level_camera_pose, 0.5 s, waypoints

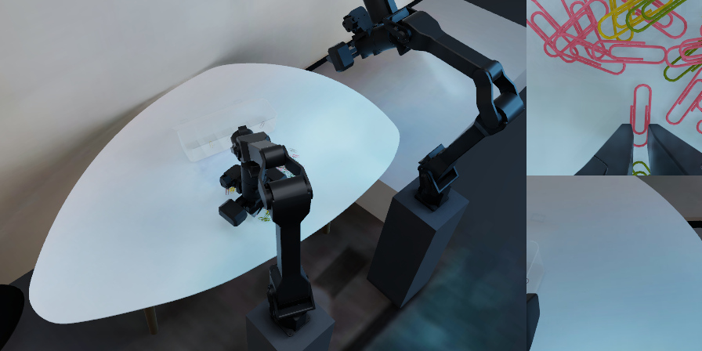R 202 814 1077, -50 66 56, 75 1 66, 86. L -21 1065 754, 0 100 -1, 69 1 73, 5. Camera 1077, 0 77 63, 100 0 0
R551703519450566556575501566086 L495766439500600499569501573005

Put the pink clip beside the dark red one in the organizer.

L495763438500600499569501573000
